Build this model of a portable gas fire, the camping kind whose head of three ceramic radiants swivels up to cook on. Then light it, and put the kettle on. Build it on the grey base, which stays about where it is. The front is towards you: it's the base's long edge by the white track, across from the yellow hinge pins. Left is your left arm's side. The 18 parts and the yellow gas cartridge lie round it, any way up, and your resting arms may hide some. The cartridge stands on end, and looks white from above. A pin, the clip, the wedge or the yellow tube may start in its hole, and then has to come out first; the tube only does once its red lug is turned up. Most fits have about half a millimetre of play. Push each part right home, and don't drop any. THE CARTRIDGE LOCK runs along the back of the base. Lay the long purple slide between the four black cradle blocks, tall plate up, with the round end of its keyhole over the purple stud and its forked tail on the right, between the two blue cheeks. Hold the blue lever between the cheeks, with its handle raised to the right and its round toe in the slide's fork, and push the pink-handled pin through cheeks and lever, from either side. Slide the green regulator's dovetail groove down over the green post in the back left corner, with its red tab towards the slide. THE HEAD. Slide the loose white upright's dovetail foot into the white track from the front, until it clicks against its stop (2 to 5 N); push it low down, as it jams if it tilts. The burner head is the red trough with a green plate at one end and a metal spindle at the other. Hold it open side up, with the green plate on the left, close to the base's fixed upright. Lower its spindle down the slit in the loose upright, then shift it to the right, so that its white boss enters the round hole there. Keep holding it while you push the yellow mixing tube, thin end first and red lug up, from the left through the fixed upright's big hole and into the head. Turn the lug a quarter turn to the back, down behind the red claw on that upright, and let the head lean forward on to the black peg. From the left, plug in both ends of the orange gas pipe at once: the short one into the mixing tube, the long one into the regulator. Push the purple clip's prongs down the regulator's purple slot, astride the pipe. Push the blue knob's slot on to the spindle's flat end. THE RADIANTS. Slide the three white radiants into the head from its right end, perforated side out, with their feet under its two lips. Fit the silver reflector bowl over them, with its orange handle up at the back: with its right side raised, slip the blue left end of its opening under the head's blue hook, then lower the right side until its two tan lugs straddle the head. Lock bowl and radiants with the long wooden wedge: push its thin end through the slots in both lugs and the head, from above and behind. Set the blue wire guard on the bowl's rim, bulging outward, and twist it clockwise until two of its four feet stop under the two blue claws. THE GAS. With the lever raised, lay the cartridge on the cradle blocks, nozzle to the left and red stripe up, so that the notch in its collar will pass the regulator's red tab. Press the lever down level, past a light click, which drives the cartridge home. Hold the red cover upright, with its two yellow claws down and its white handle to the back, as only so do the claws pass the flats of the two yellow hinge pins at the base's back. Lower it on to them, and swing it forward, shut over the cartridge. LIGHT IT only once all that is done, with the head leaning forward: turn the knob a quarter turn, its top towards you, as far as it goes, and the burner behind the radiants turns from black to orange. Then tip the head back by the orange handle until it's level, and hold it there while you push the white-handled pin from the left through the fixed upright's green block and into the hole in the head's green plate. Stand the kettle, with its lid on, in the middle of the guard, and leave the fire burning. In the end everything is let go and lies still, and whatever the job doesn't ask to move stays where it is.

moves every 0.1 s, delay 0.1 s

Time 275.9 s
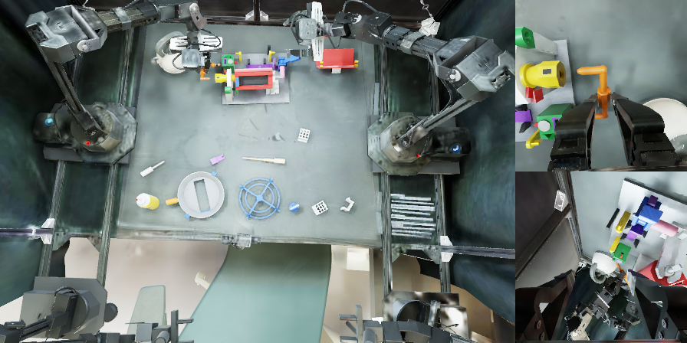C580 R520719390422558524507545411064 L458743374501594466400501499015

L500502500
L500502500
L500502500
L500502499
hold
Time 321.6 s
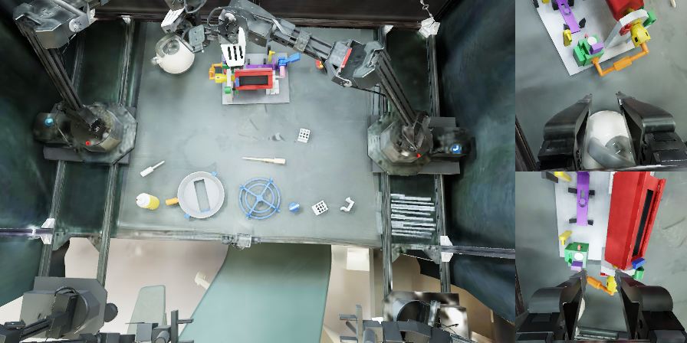C580 R483723371490599500513502401033 L457732391544579456463471412029

R515485466502495499500 L517492479497504502500
R517490465502495498500 L520490475497503502500
R516491466502495499500 L521488474498503501500
R516493463502495499500 L523487471498503501500
R517495463502496499500 L523487469498503501500
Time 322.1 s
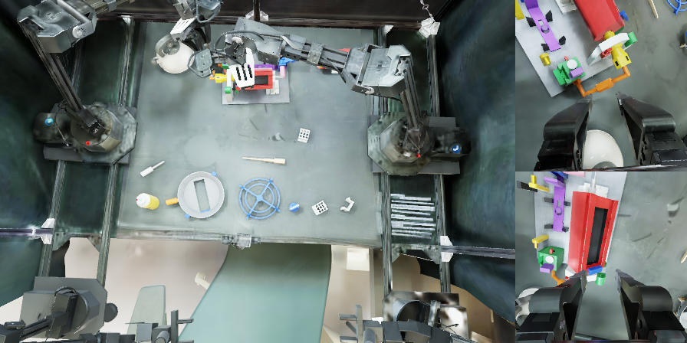C580 R490720356494600501522503402033 L464729380538578450461465415029

R515496466502497498500 L521488471498502500500
R515498465502496498500 L521489471498502500500
R516500464501496498500 L521490470498502501500
R517500465501496499500 L520491470498502501500
R516501464501496499500 L521490469498502500500
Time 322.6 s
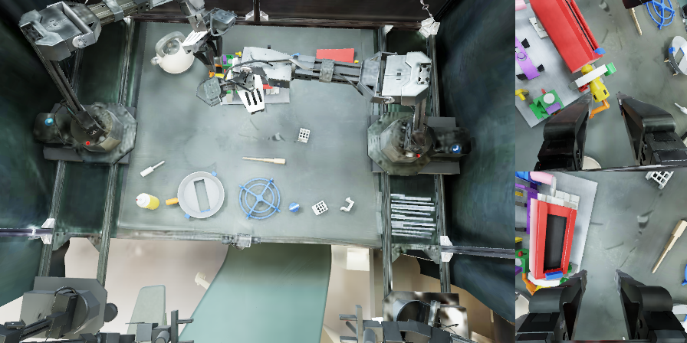C580 R497721340499600503528503404033 L472726367534577446459460418029

R517503463502496499500 L522490469498502500500
R517504463502496498500 L523490468498501500500
R517505462502496498500 L525490468498502500500
R517506462501496498500 L525490468
R517506463501496498500 L526490468498502500500
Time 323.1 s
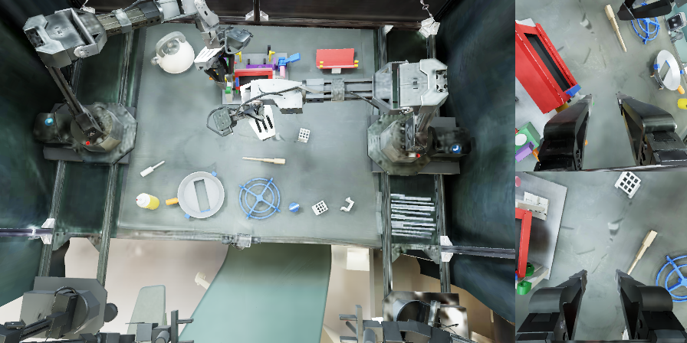C580 R503724324502600505534504406033 L480723352531575442457456421029

R517507463501496498500 L526492468
R517508463501496498500 L526494468498502500500
R516508464501496498500 L526497468498502501500
R516508464502496498500 L526499467497502501500
R517509464502496498500 L526499466497502501500
